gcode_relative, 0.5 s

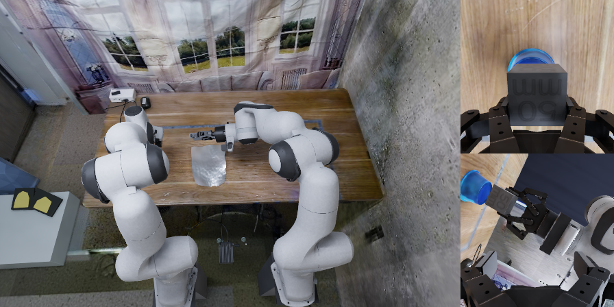R 552 168 211, -1 100 -9, -46 8 89, 85. L 534 384 96, -3 2 -100, -100 0 3, 49. Camera -165 26 1256, 51 -2 -86, -5 -100 0

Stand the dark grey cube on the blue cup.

T1 G91 G1 X-6.7 Y-5.8 Z4.5 A7.4 B18.5 C-5.3 S85.0
T2 G91 G1 X-0.2 Y-0.9 Z-14.1 A0.2 B0.0 C-0.1 S9.1
